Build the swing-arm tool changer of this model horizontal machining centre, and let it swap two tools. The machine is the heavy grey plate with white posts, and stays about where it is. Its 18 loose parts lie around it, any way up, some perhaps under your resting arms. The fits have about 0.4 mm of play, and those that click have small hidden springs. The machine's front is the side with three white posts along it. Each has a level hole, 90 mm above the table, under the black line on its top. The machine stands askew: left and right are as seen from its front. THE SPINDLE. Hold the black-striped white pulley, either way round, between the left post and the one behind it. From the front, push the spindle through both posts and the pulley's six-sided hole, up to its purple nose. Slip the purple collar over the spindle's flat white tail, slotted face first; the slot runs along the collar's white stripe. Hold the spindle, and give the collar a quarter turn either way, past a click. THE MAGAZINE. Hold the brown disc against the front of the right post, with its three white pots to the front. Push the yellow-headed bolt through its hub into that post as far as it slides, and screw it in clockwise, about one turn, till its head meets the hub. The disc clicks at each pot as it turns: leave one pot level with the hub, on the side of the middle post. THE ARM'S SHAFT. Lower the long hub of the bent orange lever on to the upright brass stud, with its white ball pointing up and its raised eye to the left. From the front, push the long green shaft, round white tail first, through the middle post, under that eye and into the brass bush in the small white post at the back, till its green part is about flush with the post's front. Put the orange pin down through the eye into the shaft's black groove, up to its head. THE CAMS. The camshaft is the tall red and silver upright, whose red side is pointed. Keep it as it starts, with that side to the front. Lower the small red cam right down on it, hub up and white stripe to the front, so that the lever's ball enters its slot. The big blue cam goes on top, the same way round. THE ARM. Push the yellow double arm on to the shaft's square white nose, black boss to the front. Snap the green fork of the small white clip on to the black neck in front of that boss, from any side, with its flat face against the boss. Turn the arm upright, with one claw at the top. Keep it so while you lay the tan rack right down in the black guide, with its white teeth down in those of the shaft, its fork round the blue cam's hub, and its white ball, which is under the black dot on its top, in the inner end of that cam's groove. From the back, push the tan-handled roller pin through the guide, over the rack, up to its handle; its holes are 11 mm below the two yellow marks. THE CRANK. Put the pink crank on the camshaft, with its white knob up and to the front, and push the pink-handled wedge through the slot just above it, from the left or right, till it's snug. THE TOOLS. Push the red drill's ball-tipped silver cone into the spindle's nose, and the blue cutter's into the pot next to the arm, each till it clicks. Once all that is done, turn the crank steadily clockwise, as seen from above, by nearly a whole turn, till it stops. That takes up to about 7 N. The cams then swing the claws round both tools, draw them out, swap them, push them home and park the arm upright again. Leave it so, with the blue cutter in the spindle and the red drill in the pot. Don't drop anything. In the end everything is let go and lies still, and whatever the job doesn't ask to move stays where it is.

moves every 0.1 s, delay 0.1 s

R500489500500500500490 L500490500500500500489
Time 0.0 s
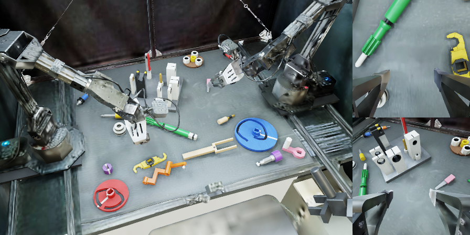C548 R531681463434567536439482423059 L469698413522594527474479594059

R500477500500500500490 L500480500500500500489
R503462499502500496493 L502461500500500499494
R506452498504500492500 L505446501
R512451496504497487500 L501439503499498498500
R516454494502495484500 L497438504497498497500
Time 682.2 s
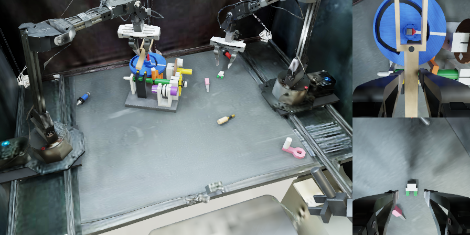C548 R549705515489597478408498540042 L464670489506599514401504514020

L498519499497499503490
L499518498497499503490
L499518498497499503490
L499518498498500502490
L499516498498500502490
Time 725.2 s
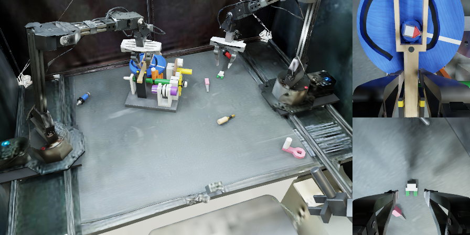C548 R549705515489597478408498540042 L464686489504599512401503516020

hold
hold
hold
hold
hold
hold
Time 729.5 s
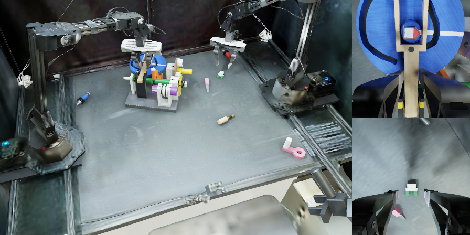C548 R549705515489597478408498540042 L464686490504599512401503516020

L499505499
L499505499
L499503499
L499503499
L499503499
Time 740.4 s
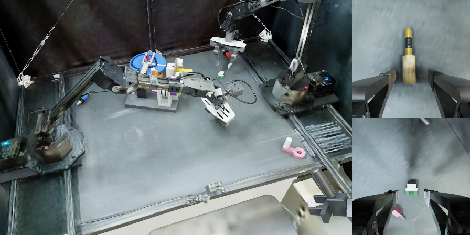C548 R549705515489597478408498540042 L542712439535591520447501585044

L505500506
L504499506
L504499506
L504498506
L503497506
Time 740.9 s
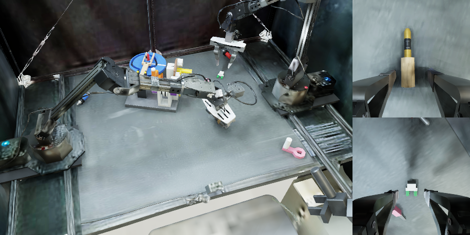C548 R549705515489597478408498540042 L543714439535591520447501585044

L503497506
L503496506
L502497506
L502496506
L502496506
L502496506
L502496506
L502496506
L502496506
L502496506
L502496505
L501498502
hold
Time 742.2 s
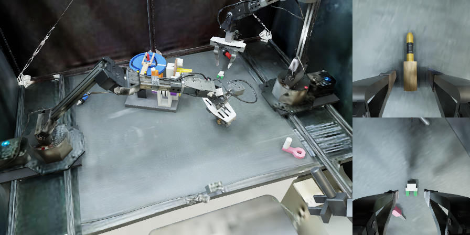C548 R549705515489597478408498540042 L543713441536591521446502584044

hold
L500500499500501500460
L500500499500501500460
L500500499500500500470
L500500499500500500483
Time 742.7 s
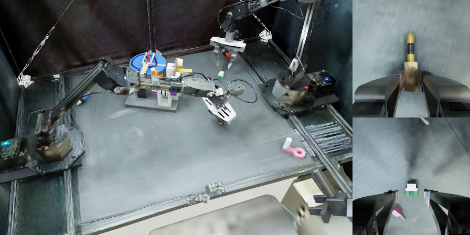C548 R549705515489597478408498540042 L543713441536591521446502584018

L500500499500501500484
L500500499500501500484
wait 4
L500494500
L500487500
L500475500
L501464500
L503461500
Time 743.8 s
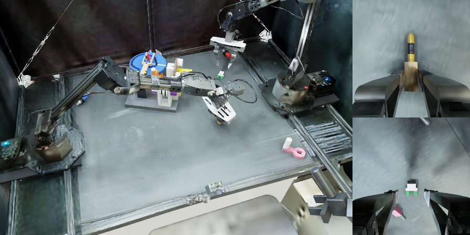C548 R549705515489597478408498540042 L542711441533592520447501585018

L504462501
L504469500
L503474500
L503478500
L503480500
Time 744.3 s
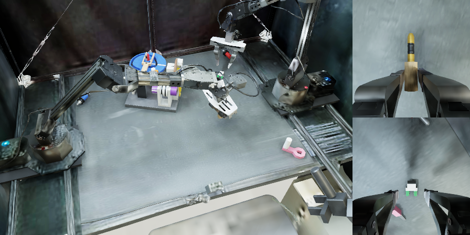C548 R549705515489597478408498540042 L542704441533592520446501584018

L503482500
L503482500
L503483500
L503483500
L503484500
L503484500
L503484500
L503484500
L503484500
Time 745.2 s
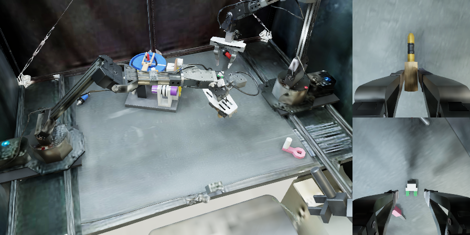C548 R549705515489597478408498540042 L543703441534592520447501584017

L503487500
L501493500
L501497500
hold
hold
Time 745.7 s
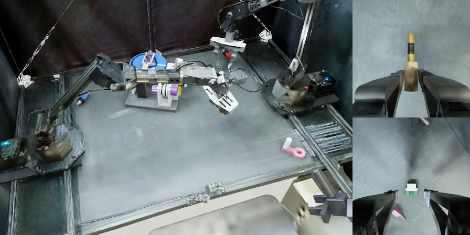C548 R549705515489597478408498540042 L543699441536591521447502585017

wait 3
L498489501
L497478501
L494459503499500501490
L493445505
L488442507499500501490
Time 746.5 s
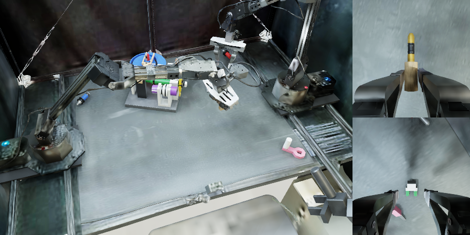C548 R549705515489597478408498540042 L542688441535592520447501585017

L483446509499501502490
L475456511499503503490
L469464513498505504490
L464475517498506504490
L460488517498507506490
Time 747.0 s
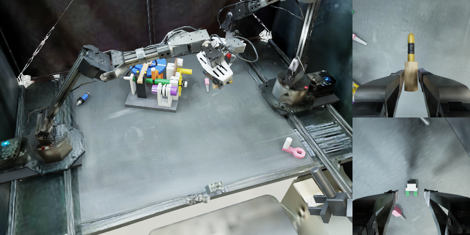C548 R549705515489597478408498540042 L530667446533593516454500589018

L465497514498505505490
L465501513497506505490
L463503513497507505490
L460505514496507504490
L459504515496507503490
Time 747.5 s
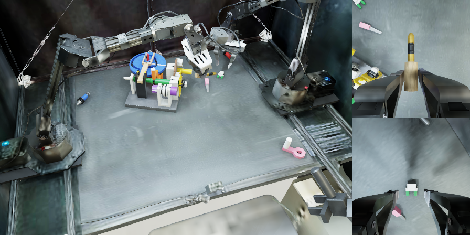C548 R549705515489597478408498540042 L517664452530595511464500593018

L458505515496507503490
L459505514496507503490
L459506514496507502490
L459506514496507502490
L459505513495507501490
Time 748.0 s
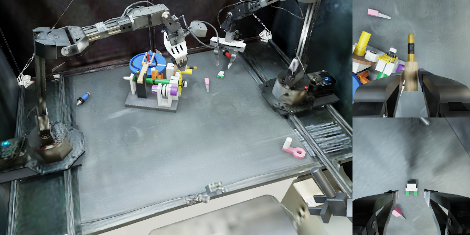C548 R549705515489597478408498540042 L499661459530595505477502597018

L460507513495507501490
L459507513495506500490
L459508512495506500490
L460508512495506500490
L460508512495506499490
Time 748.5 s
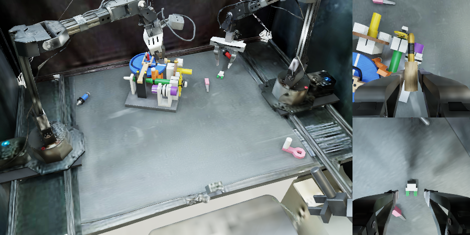C548 R549705515489597478408498540042 L482659466532595499489504599018

L460508511495506498490
L460508512496506498490
L460508512496506497490
L462508511496506497490
L462509511496506496490
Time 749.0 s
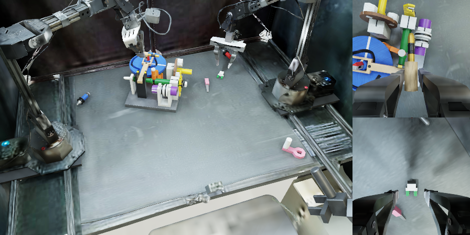C548 R549705515489597478408498540042 L465657473537593496501504600018

L462509511496506495490
L463508511496505495490
L463514510496504495490
L464518510497505494490
L474519507497503495490
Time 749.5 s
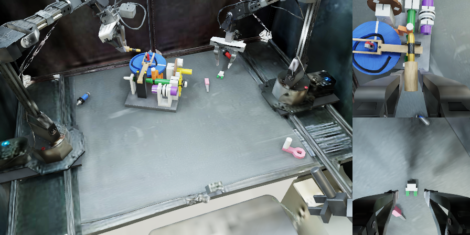C548 R549705515489597478408498540042 L446657480545589494512500599018

L478527506497502496490
L481537505497503495490
L487532503496501497490
L491537502495499498490
L496546499495500498490
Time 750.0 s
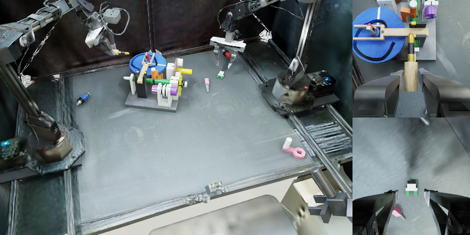C548 R549705515489597478408498540042 L439663483549587495516496599018

L498547498494500498490
L498546498494499499490
L500543497494499500490
L501541495493499500490
L501536494493499500490
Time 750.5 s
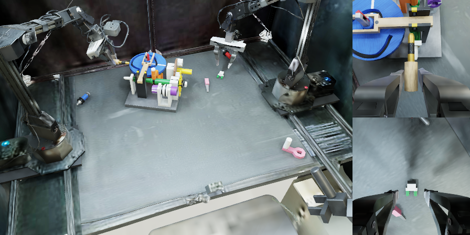C548 R549705515489597478408498540042 L439677483550586496517495598018

L501532494493499500490
L504528494494499500490
L506524493494499500490
L507522493494499500490
L507521492493500500490
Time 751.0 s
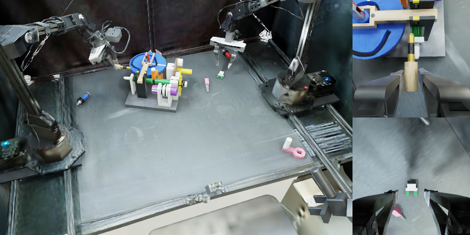C548 R549705515489597478408498540042 L439681484550586497516495599018

L508519491493500500490
L508517491493500501490
L508516491493500501490
L507516491493499501490
L506516493494499500490
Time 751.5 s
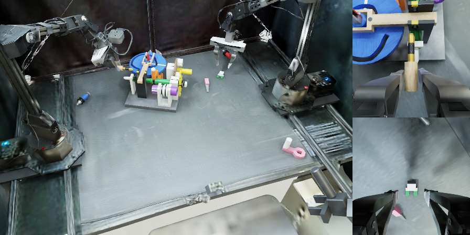C548 R549705515489597478408498540042 L442682483550586496517495598018

L504516494494499500490
L504516493494500501490
L503516492493500501490
L503516492493500501490
L502515493494499501490
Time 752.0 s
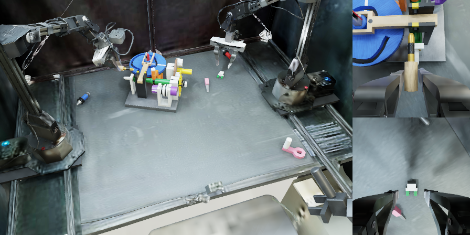C548 R549705515489597478408498540042 L442682483550586496517495598018

L502515494494499501490
L502515493493499500490
L502515493493499500490
L502515493493499500490
L502516493494499501490
L502516493494499501490
L502512494495500501490
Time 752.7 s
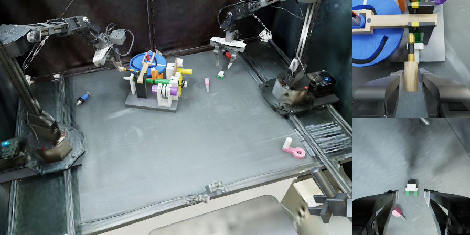C548 R549705515489597478408498540042 L442683483550586495516496599018

L502511494495500500490
L501510495495500500490
L502510495496500501490
L501510495496499501490
L501509496496500501490
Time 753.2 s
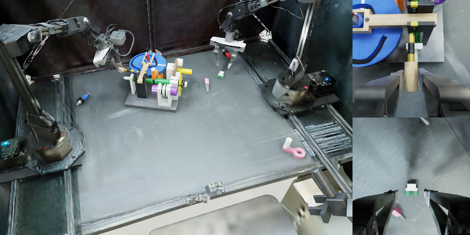C548 R549705515489597478408498540042 L443684483550586494516498599017

L501509496496500500490
L501509495496500500490
L501509495496500500490
L501509496497500501490
L501509496497500501490
L501509496496499501490
L501509496496500500490
L501508496497500500490
L502509495496500500490
L502509496496500500490
L501509496496500500490
L501509496497500501490
L501509496497500501490
L501509496497499501490
L501509495496500500490
L501508495496500500490
L501508495496500500490
L502509496496500500490
L502510495496500501490
L502512494496499501490
L503512494495500501490
L503513492495500501490
L503513492494500501490
